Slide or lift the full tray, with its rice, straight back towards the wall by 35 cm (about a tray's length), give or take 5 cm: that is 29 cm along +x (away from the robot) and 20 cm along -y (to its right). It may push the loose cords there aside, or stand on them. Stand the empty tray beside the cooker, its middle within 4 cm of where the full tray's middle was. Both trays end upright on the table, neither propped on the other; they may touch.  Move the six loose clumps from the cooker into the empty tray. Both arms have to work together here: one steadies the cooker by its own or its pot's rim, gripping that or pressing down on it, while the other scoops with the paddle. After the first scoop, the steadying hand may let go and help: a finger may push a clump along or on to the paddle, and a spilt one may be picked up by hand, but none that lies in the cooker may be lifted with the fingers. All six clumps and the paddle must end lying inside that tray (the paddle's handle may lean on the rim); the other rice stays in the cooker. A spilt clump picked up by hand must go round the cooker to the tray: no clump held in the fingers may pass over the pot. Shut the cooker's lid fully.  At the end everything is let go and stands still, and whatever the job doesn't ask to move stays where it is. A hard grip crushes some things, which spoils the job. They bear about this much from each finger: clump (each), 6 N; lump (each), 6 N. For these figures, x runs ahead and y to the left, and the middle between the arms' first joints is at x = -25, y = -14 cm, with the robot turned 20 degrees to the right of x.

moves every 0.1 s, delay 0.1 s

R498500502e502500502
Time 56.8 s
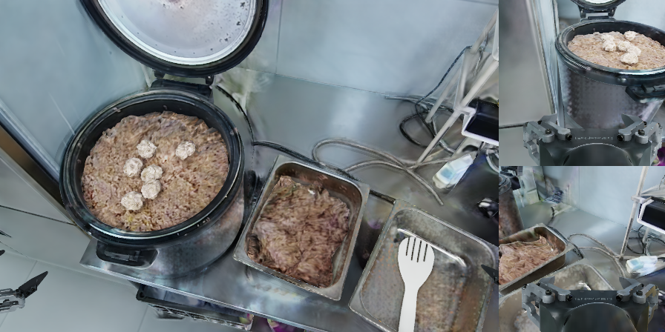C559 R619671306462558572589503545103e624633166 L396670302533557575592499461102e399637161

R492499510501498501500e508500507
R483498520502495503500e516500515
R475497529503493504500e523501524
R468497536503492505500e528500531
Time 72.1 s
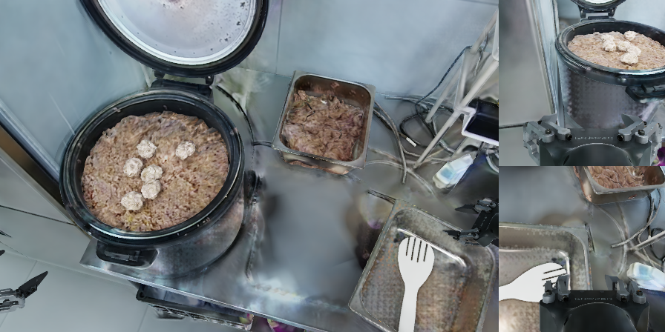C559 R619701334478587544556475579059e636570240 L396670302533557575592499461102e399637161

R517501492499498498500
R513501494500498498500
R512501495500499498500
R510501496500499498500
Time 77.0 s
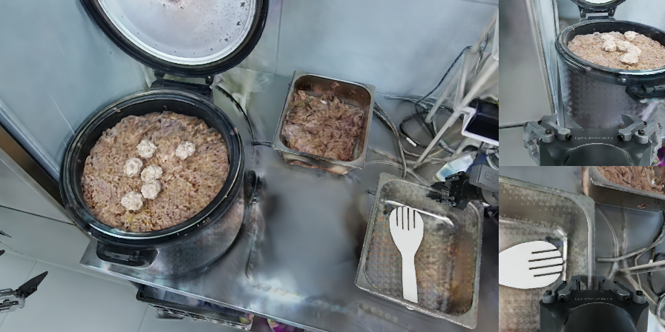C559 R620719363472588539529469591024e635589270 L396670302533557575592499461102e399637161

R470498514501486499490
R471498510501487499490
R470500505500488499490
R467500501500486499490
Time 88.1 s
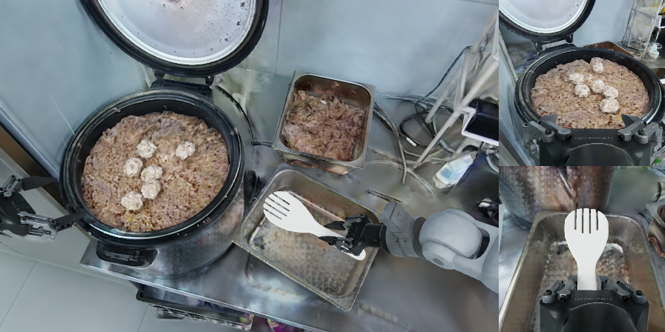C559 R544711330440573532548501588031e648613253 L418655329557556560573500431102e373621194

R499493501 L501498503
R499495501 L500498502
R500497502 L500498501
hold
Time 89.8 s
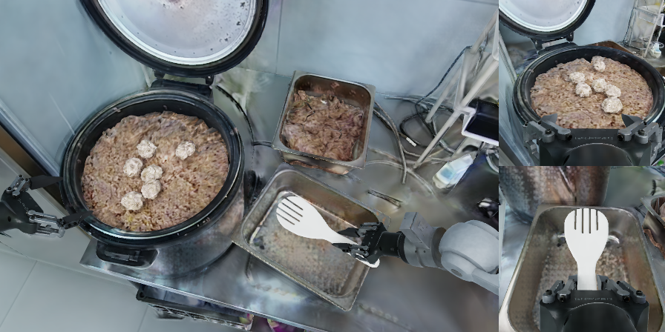C559 R552711326440572534550501587031e651616241 L420658331557555561573501431102e373621195

R501520497 L506513500
R502520497 L505513499
R503520496 L505511499
R504520495 L504510499e500505502
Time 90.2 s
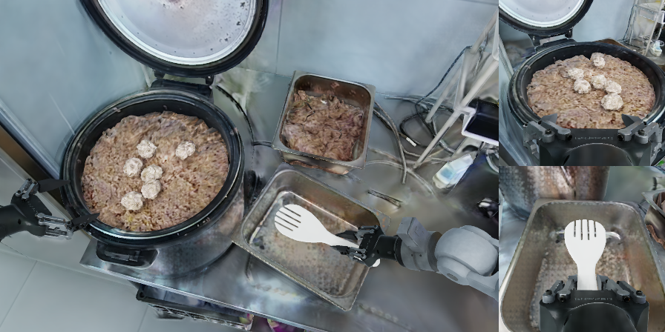C559 R552716326439572534550501587032e650616244 L421662331557555561573501431102e373621196

R504517495 L503508499e500505502
R505515495 L502507499
R504511495499500499514 L502506499
R504509495499500499513 L501506499
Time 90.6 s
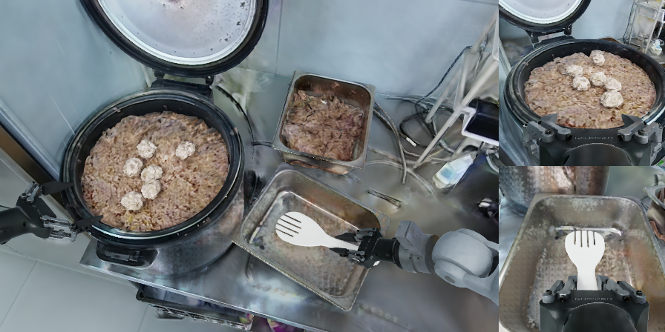C559 R552720326439572534549500587032e650616246 L422665331557555561573501431102e373622196

R503508495499500499511 L501506499
R502504498 L501507499
R503505497 L501508499
R503506497 L501508498
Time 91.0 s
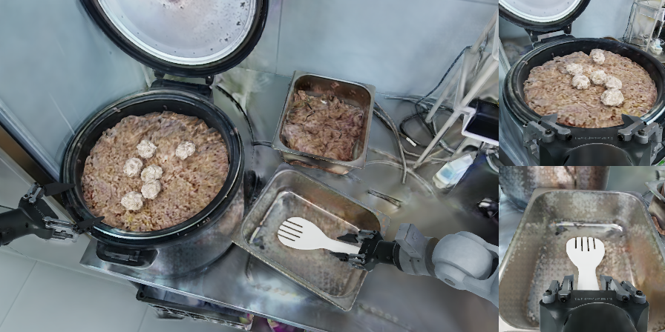C559 R553722325440572534550500587043e650616246 L422666331557555561573501431102e373622196

R503506496 L501507498
R502505497 L500507499
R501504497499500500460 L500506499
R501503498499500500460 L500505499
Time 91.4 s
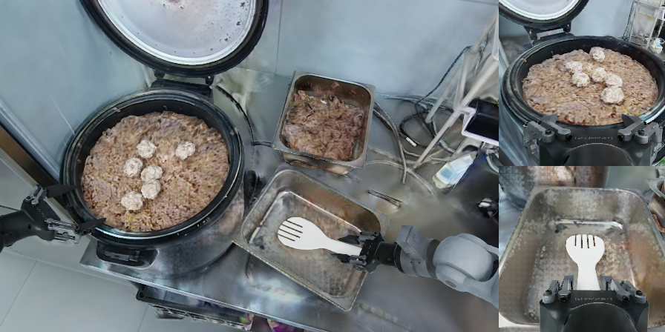C559 R554723325440572534550501587043e650616246 L422668331557555561572501431102e373622196

R500499498500500500468 L500503499
R500495498500500499468 L500503499
R500491498500500499468 L500503499
R498489499 L500503499
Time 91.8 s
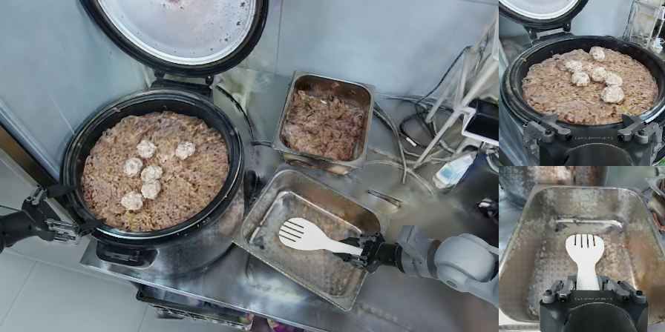C559 R555722324441573534550501586034e650616245 L422668331557555561572501431102e373622196

R499490500 L500503499
R499492500 L500503499
R499494500 L500502499
R498496499 L500502499
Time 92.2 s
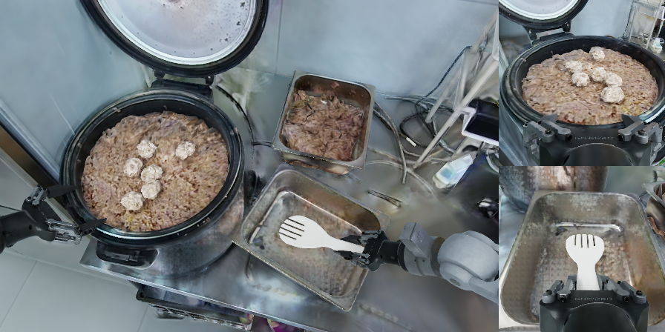C559 R555718325441573534550501586034e651616242 L422668331557555561572501431102e373622196

R499496499 L500502499
R499495499 L500502499
R499495500 L500502499
R499496500 L500502499
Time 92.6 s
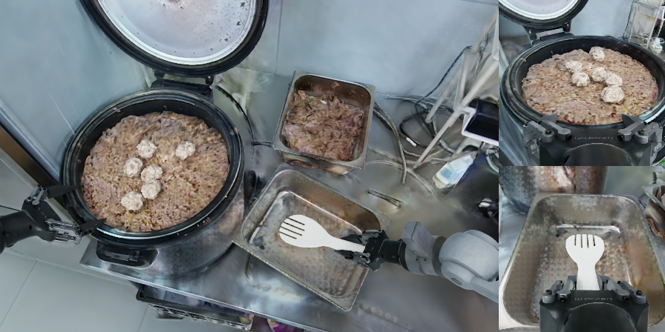C559 R555717324441573534550501586034e651616241 L422668331557555561572501431102e373622196

R499498499 L500502499e500505501
Le500505501
hold
L499501499
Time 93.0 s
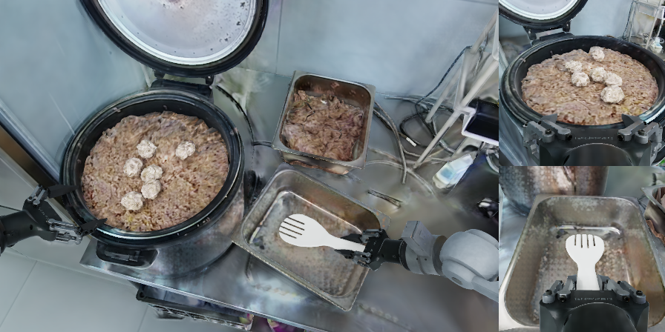C559 R555716324440573534550501587034e651616240 L422669331557555561572501431102e373623196

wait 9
R498492501
R496484501500499501490
R491467503501497502490
R489456505501496501490
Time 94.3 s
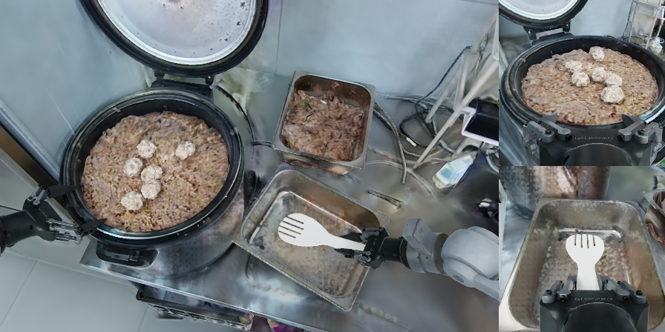C559 R554712324440573533549501587034e651616239 L422668331557555561572501431102e373623196

R486445507502495501490
R485443506502495502490
R486443506502495502490
R486443506501495501490
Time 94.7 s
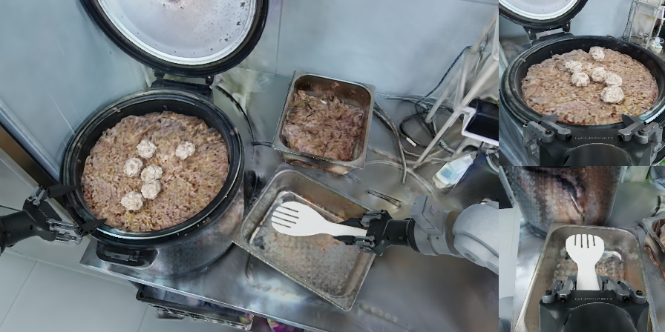C559 R549692325437572529543501590034e652616236 L422668331557555561572501431102e373623196

R486443507502495501490
R486443507502495501490
R485446509501495501490
R483446513502494500490
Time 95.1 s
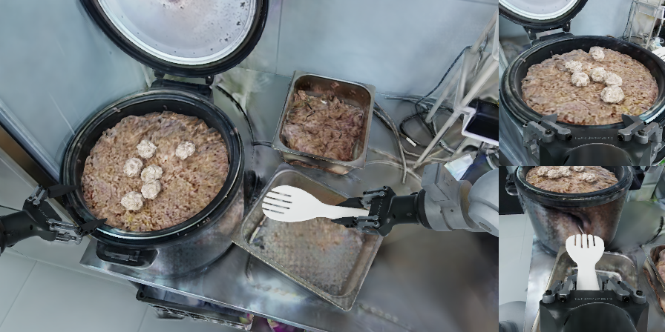C559 R543670326434571525537502593034e651612240 L422668331557555561572501431102e373623196

R482451516502493500490
R481453519501493500490e487460530
R486466516500495500490e487462523
R492477513501497499490
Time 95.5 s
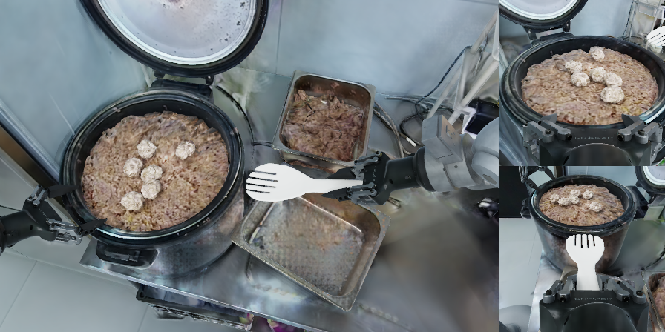C559 R536653331431570519528502596034e648602250 L422668331557555561572501431102e373623196

R497491506
R499496502
hold
hold
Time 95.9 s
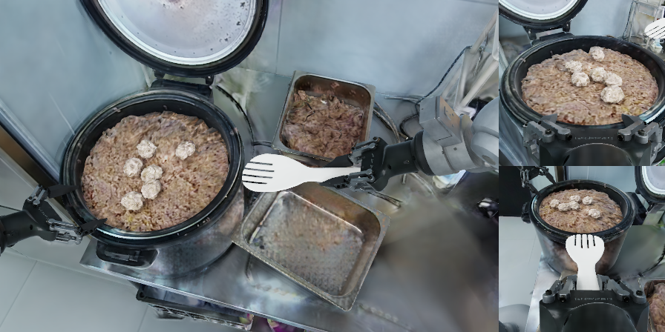C559 R534647334431570518526501597034e645595254 L422668331557555561572501431102e373623196

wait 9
R493500502499502499490 L499502499
R487499504498504498490 L499502499
R476499506497506496490 L499503499
R468499508496508495490e472451522 L499503499
R477500505497505495490 L499503499
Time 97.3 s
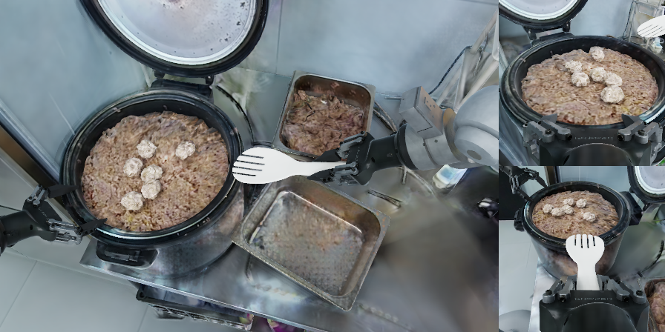C559 R529646336433572520532503595033e642591257 L422669331557555561572501431102e373623196

R479500506497506495490 L499503499
R473500510496509495490e463454517 L499503499
R474499508497507494490e460454514 L499503499
R476500510497507494490 L499503499
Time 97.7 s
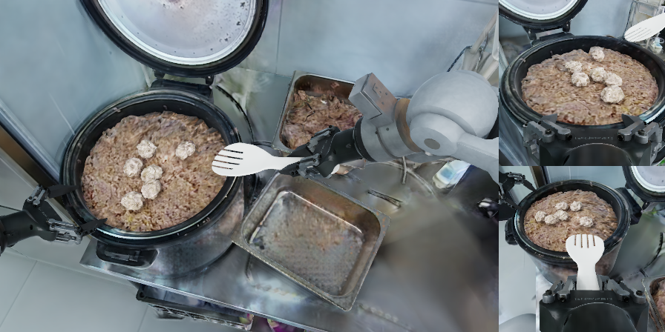C559 R516645338440577522542507590033e629572265 L422669331557555561572501431102e373623196

R472501512496509494490 L499503499
R477501508497506496490e458467509 L499503499
R484508506499503497490e463472503 L499503499
R490516509499504497490 L499503499
